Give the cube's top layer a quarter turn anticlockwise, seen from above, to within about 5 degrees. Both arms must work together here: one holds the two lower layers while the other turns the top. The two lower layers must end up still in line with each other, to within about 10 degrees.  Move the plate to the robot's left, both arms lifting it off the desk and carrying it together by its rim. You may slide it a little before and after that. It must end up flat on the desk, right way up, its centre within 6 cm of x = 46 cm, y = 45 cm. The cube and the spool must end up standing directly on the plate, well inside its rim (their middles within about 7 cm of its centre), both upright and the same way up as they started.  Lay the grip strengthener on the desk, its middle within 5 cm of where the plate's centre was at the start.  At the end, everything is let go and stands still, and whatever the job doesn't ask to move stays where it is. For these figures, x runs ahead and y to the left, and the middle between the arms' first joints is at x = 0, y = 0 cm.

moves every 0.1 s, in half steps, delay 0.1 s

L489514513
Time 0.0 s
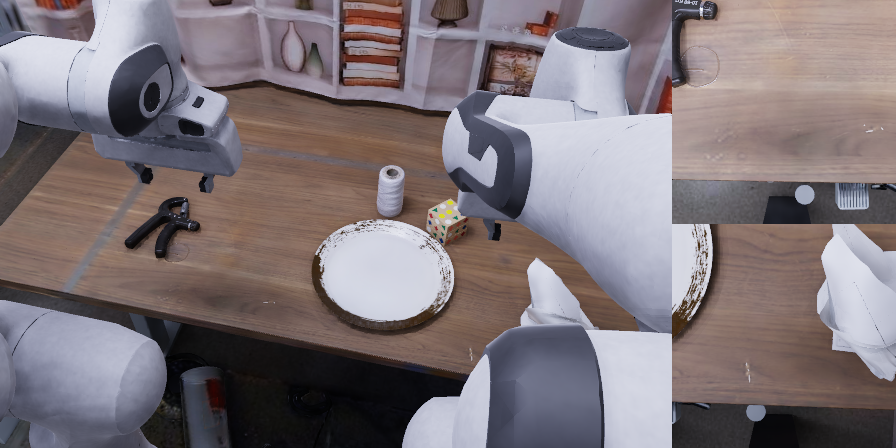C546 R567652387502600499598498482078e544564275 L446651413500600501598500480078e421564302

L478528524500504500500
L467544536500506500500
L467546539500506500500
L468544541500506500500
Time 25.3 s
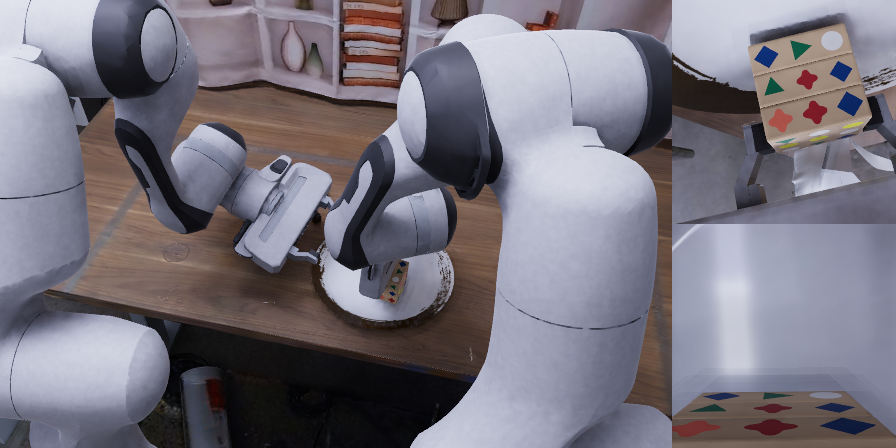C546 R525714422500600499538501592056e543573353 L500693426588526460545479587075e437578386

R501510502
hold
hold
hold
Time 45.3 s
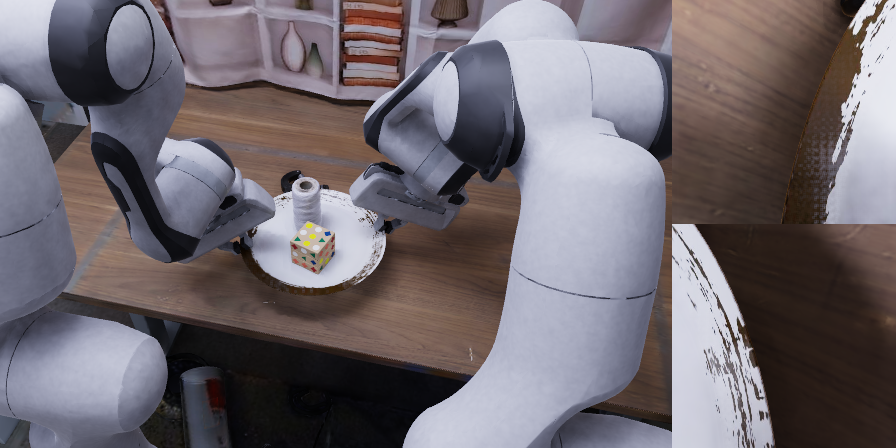C546 R520707443450587492585550514005e551581362 L459707433548587508586451514008e436567369

R431500503500508500500 L444496521500510497500
R429500505500508500500 L441498521499510498500
R429500505500508500500 L442498522497510500500
R430498506500508500500 L444498521499508498500
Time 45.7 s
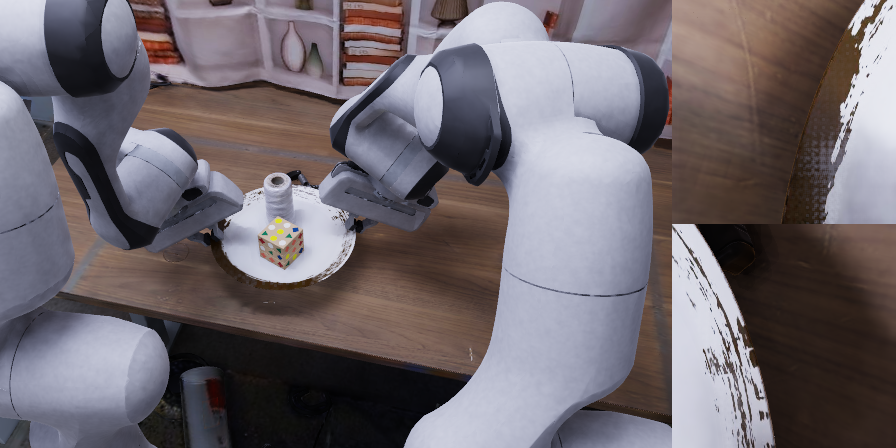C546 R507707444450587495586550509005e547582363 L445707438549587505587451508008e431567370

R430498506500508500500 L444498521499508498500
R429498505500508500500 L444498521499510498500
R428500506500508500500 L444498521497510500500
R428498506500508500500 L444498518498508497500
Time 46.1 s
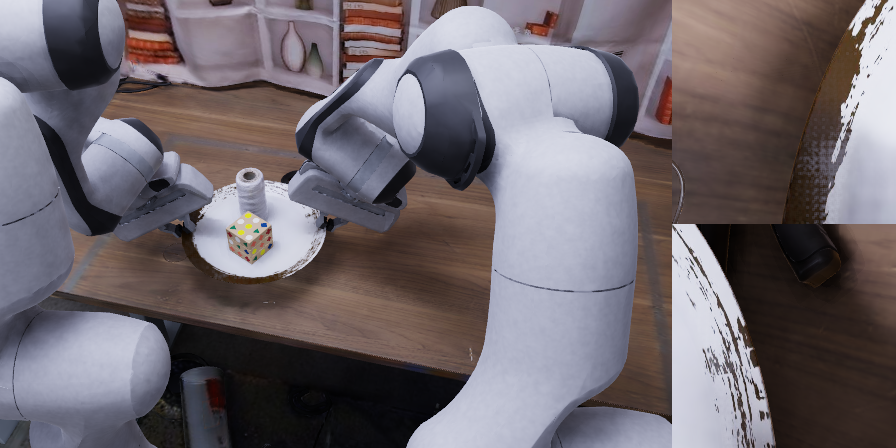C546 R494707445451587498587549504005e542583364 L432706443549587503587451503008e427569374

R429498507498508501500 L444500518499508498500
R429498507500508503500 L444500518499510498500
R429498507501508502500 L445498520497510500500
R429498507502510499500 L445498520498510497500
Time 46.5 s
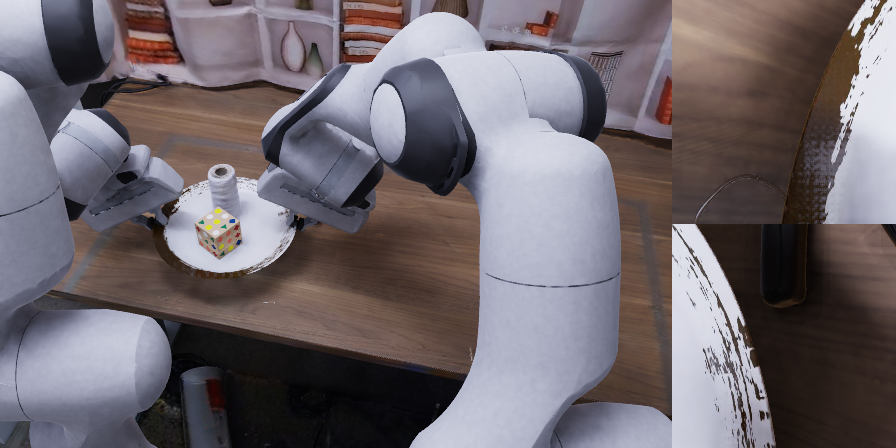C546 R481707446450587500587550498005e536586365 L418706447549587500587451498008e423572377

R428498506500510500500 L443500520498508497500
R428498506500508500500 L444500518498508497500
R429498507500508500500 L447500519499510498500
R429498507500508500500 L445498520499510498500
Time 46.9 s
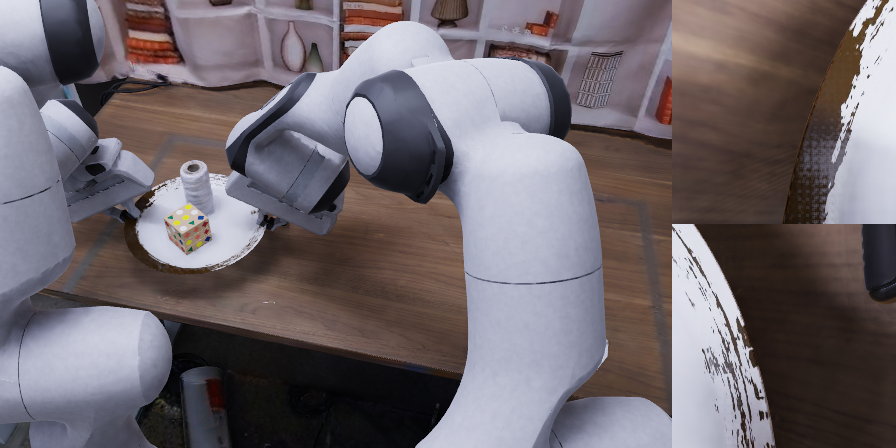C546 R467707446450587504586550493005e530589366 L405706452549587497587451493008e418575382

R427498509500508500500 L444498518497508500500
R427498509500508500500 L444498518497508500500
R430498509502508499500 L447498519499508498500
R429496507502508499500 L447500519498510497500
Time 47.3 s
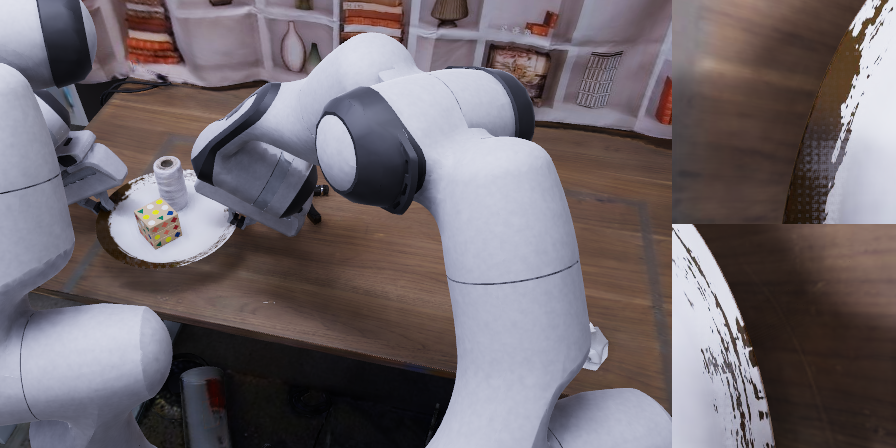C546 R453707447451587506586550487005e523593366 L392706456548587494587451488008e414580386

R426498507502508499500 L444502518498510497500
R427498509501508502500 L445500520498510497500
R434508508501508502500 L453510517498508497500
R440516506500508500500 L460518517496508498500
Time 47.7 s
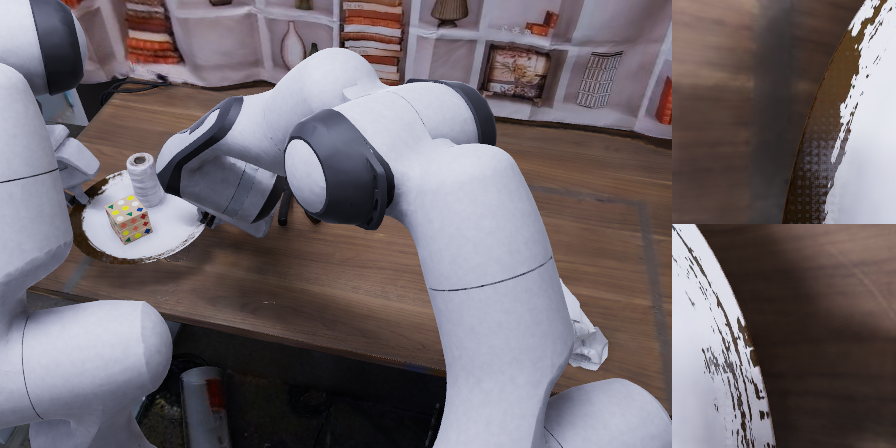C546 R439709448451587509585550482005e515598367 L378708461549587491585451482008e408587391

R458528506 L475532510
R470530507 L485534503
R486516508 L500520497
R490514507 L506518498
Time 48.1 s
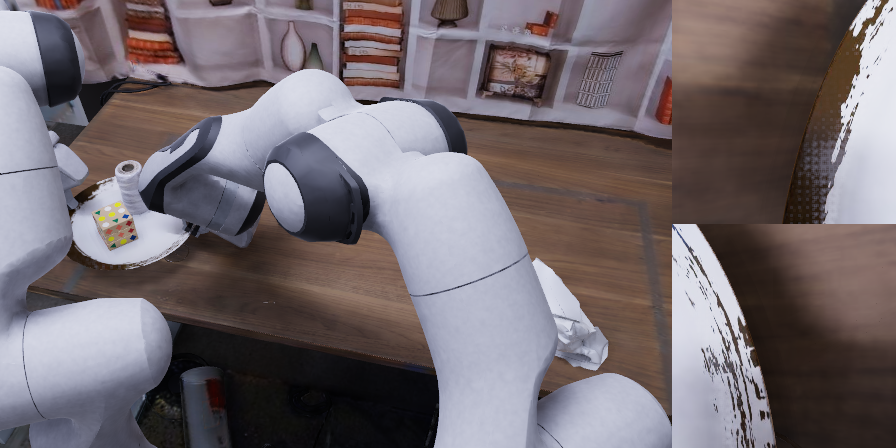C546 R435714449452587510585549480005e511603368 L374713462548587489585451482008e406592395

R492514503 L508518497
R492522503 L508526497
R491512504 L506518498
R491504504 L506510498
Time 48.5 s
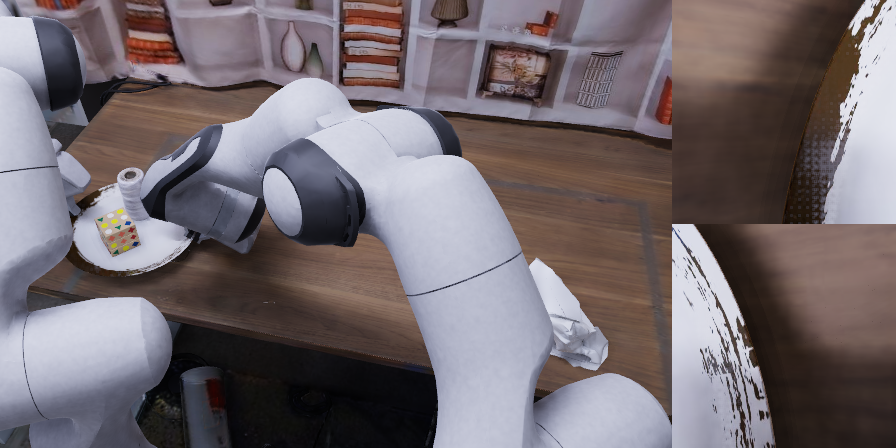C546 R435719449452587510585549480005e511606369 L374717462548587489585451482008e405594396

R491504504 L508508497
R492510503 L508514497
R492512503 L508516497
R492508503 L508516497
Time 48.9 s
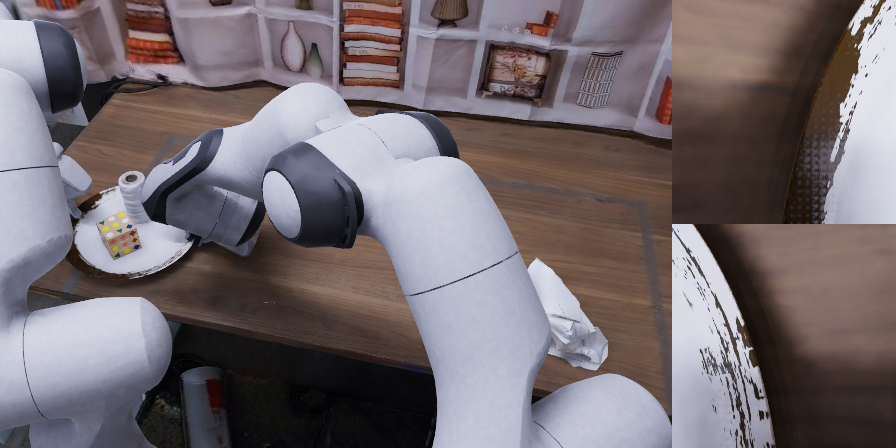C546 R435721449452587510585549480005e510608370 L374720462548587489585451482008e405595397

R492502503 L508510497
R491498504 L506504498
R491494504 L506498498
R491496501 L508498497
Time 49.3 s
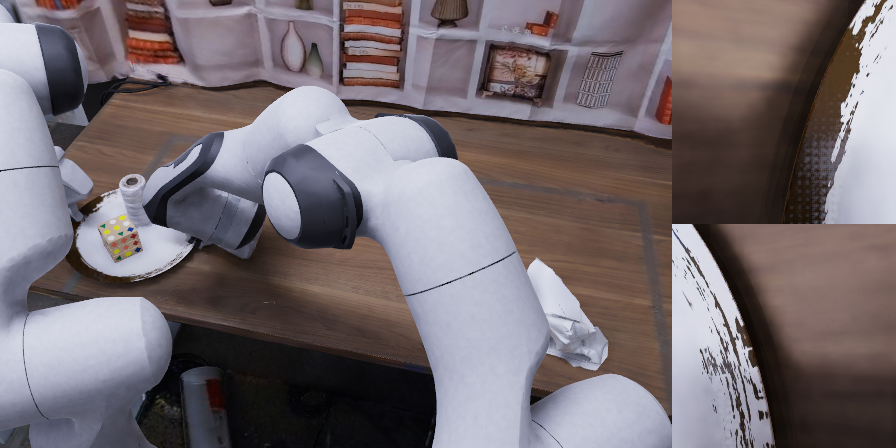C546 R435722449452587510585549480005e510609370 L374721462548587489585451482008e404596397

R491496501 L508500497
R491496501 L508500497
R491494501 L508500497
R491494501 L508500497
R491494501 L508500497
R498494501501500502514 L502496499500500497514
R503492500501500502507 L497492500500500497507
R516476498 L482470503
R529460496502498499495 L472450503500500500495
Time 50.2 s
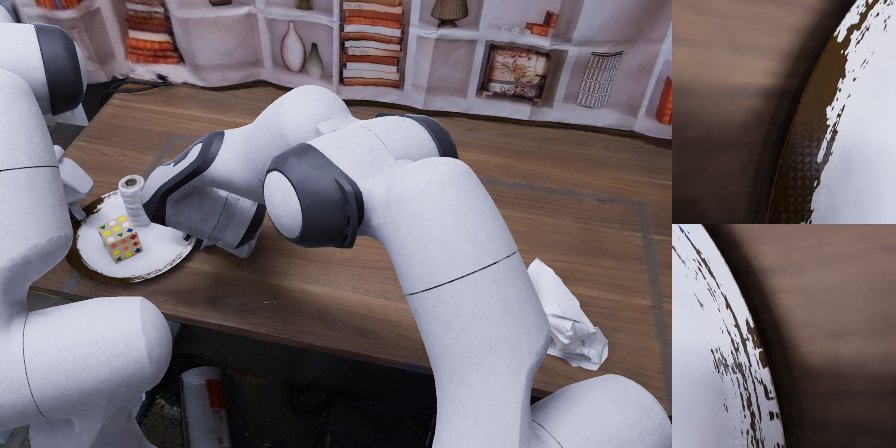C546 R435721449451587511585550480008e512607370 L373720463549587490585450481008e404595397

R540450501501496494500 L471432501497500500506
R546454506499494491500 L477430499
R555468517498492484500 L484432499
R556474523497492480500 L486430498
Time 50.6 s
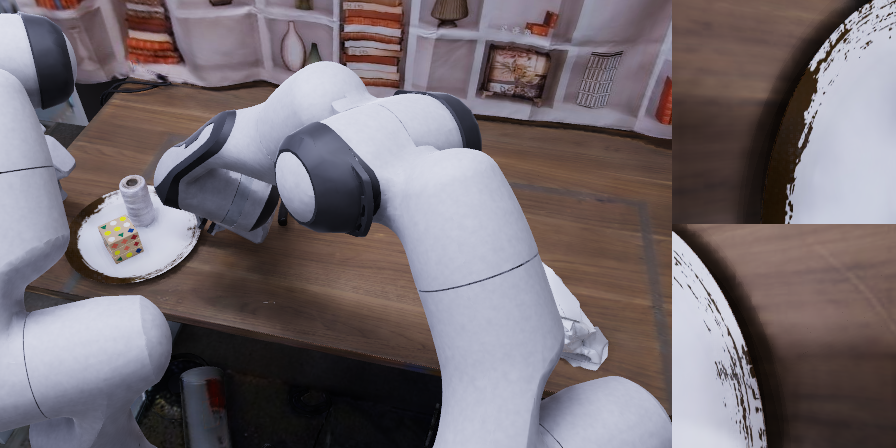C546 R446711451457590508589543485009e515599367 L368704464549587489585450481014e404590392

R556476526496492478500 L489434495
R554476527497490480500 L488442497
R556476529497490480500 L492470496
R557476528499492478500 L496492495
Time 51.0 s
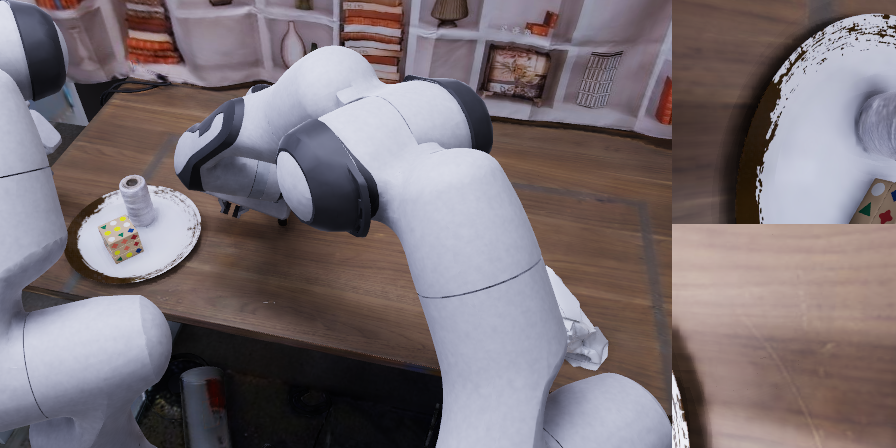C546 R457707456469595505594532490009e516596366 L366694465549587489584450481014e404587390

R553474526499492478500 L501504494
R553474526497490480500 L499502496
R556474529497490480500
R556474529499492481500
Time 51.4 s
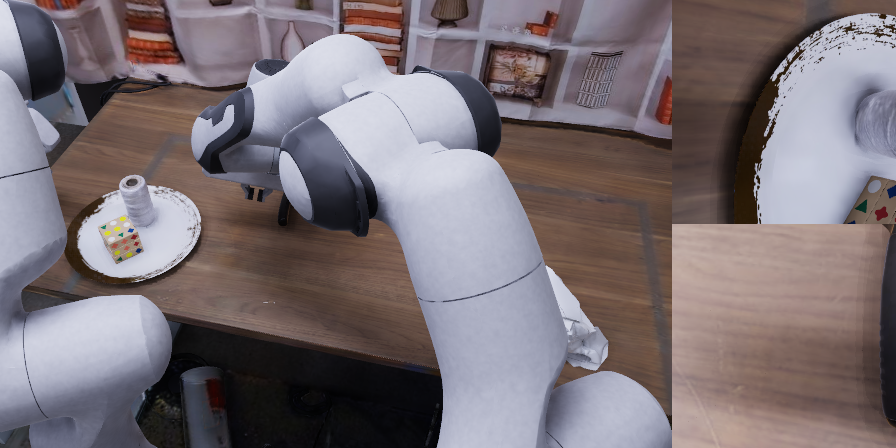C546 R468702462482598502598518497009e517595365 L366695464549586489584450481014e404586390

R532484516501496487500
R525486511499496488500
R527488513499494488500
R533484518499496488500
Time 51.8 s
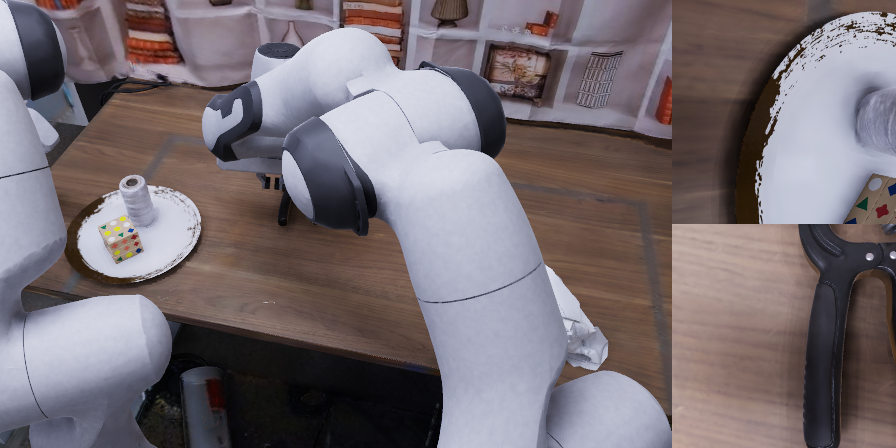C546 R475699465491600501600509501009e517595365 L366694464549586489584450482014e404586389

R526488516499496491500
R517492510500496493500
R514494509500498493500
R516492508501498494500
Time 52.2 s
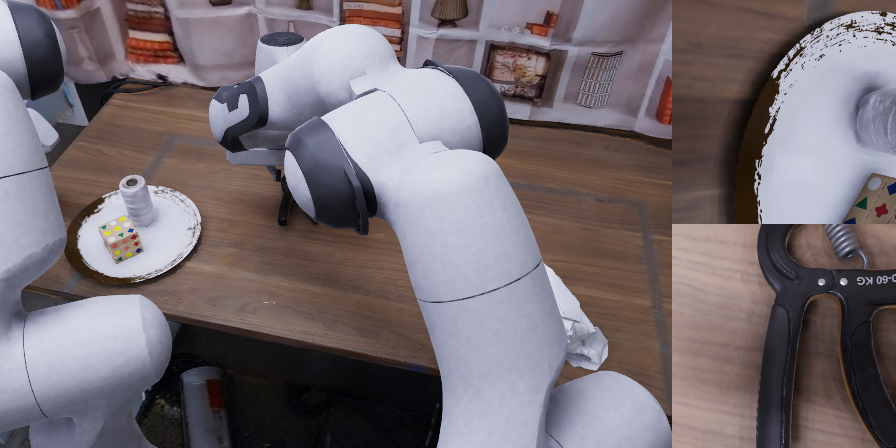C546 R479697467496600500600504503009e518595366 L366694464549586489584450482014e404586389

R513494508501498494500
R513492508501498494500
R515492507498498494500
R512492506
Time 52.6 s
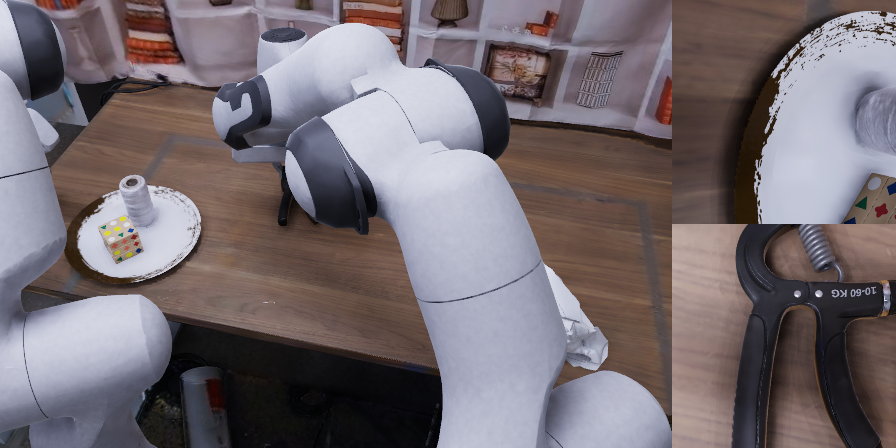C546 R482696468499600500600501504009e518595366 L366694464549586489584450482014e404586389

R505496506
hold
hold
hold
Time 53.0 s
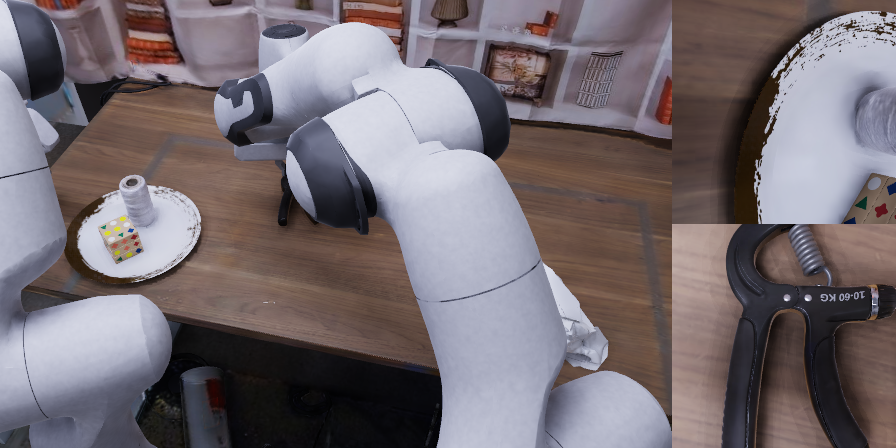C546 R482696469499600499600501505009e518595366 L366694464549586489584450482014e404586389

hold
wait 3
R500518510502500499540 L500500500500500500540
R499536518502500499540 L500500500500500500540
R497554530502500499540 L500500500500500500540
